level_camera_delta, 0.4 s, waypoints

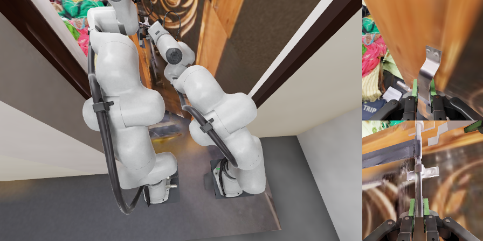R -118 551 810, -32 28 90, 13 -93 34, 16. L -249 451 868, -14 53 83, 99 1 16, 21. Camera 1610, 4 91 42, 100 -4 0

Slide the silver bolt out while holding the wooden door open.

R468502519503499501484 L500503506498502499479
